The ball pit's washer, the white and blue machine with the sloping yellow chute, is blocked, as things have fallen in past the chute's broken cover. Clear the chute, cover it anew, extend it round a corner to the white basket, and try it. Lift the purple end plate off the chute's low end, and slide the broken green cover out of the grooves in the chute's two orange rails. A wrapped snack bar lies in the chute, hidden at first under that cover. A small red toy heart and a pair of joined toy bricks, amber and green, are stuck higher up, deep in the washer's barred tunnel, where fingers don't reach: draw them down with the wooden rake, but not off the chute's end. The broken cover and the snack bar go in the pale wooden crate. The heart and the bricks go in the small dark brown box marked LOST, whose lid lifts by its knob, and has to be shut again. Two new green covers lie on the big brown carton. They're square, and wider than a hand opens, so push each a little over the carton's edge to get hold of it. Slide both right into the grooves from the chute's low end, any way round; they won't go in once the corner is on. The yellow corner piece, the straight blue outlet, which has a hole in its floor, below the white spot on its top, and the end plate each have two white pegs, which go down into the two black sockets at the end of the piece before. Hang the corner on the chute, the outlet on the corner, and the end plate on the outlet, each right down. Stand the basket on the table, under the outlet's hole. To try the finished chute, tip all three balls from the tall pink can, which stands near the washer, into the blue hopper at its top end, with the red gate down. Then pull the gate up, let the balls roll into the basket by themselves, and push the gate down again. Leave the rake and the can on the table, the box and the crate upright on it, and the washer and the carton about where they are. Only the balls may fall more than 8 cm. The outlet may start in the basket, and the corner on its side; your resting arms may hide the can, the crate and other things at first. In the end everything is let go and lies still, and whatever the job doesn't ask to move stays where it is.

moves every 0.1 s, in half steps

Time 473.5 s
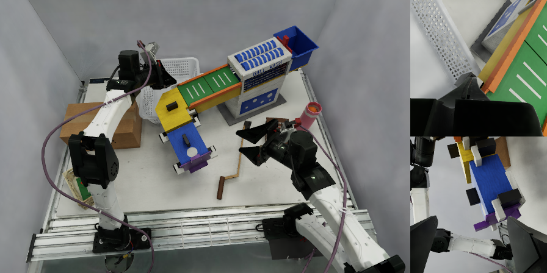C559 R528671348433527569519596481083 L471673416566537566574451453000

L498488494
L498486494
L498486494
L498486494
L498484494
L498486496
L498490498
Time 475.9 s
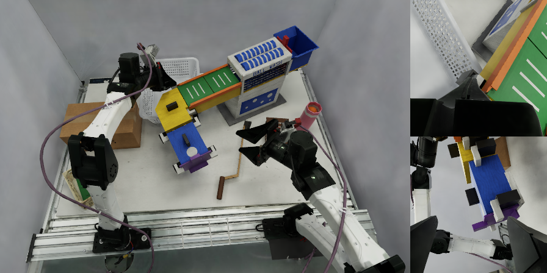C559 R528671348433527569519596481083 L471675416565537566574452454000

L497574486474498506500
L497574484474498506500
L497572484474498506500
L497572484474500506500
L497572484474500504500
L497570484474500504500
L497572484474498506500
L497572484474498506500
L497572484474498506500
L497572484474500506500
L497570484474500504500
L497570484474500504500
L497570484474500504500
L497570484474500504500
L497570484474500504500
L497570484474500506500
L497570484474498506500
L497570484474498506500
L497570484474500504500
L497570484474500504500
L499570484474500504500
L497570484474500504500
L497570484474500504500
L497570484474500504500
L497570484474498506500
L497570484474498506500
L497568484474500504500
L499546486480500503500
L501522488484500503500
L501496492490500501500
L500468494494502500500
L498444504500502500500
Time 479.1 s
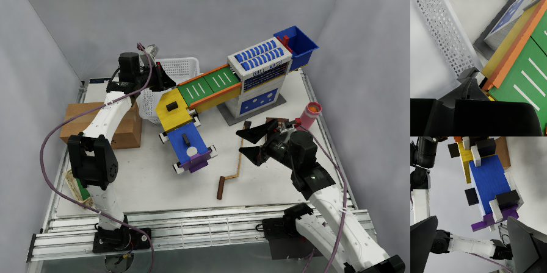C559 R528671348433527569519596481083 L470674415564540566576451456000

L497418514506502496500
L479422543508498499540
L460444560506492502540
L450474565498490504540
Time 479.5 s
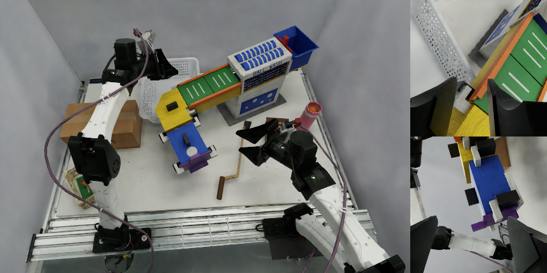C559 R528671348433527569519596481083 L471663418564537568575453454037

L428518560491482509515
L415542553489474513511
L411552544491470517500
L409548544495468518500
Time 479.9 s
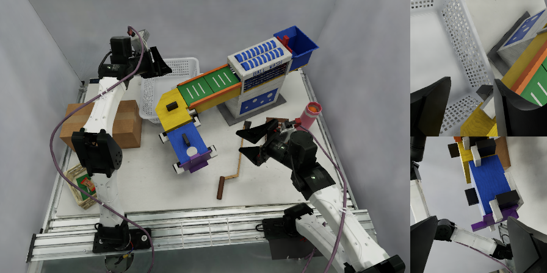C559 R528671348433527569519596481083 L461669425554545571582453467051

L407546546497468520500
L403548546497468520500
L399558544495466520500
L397560540495466520500
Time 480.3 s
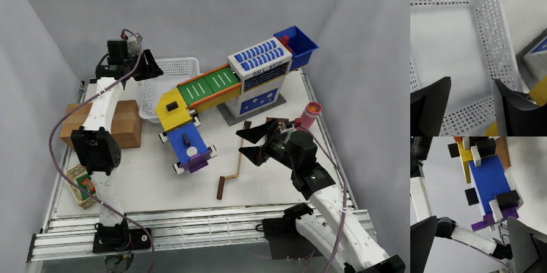C559 R528671348433527569519596481083 L450676429540553575589460481051

L398558536495468520500
L400566534495470522500
L404572536495470520500
L410574534493472520500
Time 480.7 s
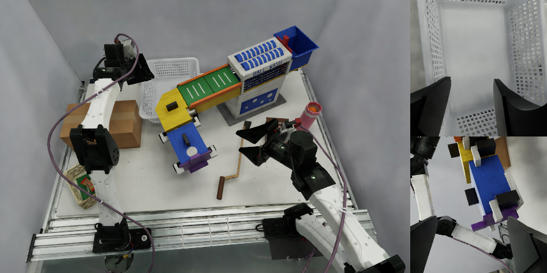C559 R528671348433527569519596481083 L440683431527558577594466493051

L428556532497478516500
L442546534501484512500
L454534535505488510500
L460532536507492508500
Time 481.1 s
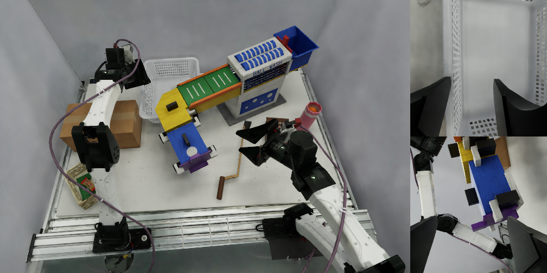C559 R528671348433527569519596481083 L434692433517564575596471503051

L462532536508492506500
L464532534506494506500
L466522532508494504500
L470516532508494504500
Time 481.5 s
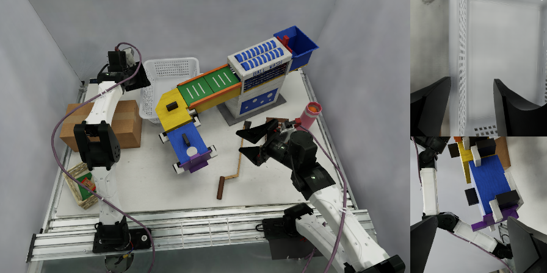C559 R528671348433527569519596481083 L433698434515565574596472504051

L472510532510496505500
L474510532510496505500
L476512533510496503500
L476510531510496503500
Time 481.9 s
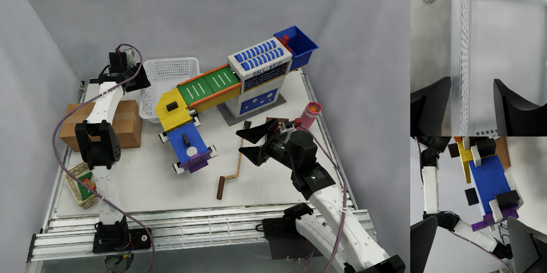C559 R528671348433527569519596481083 L432700436515565574596473505051

L476504529510496503500
L476500527510496503500
L476500525510496503500
L477502523510496503500
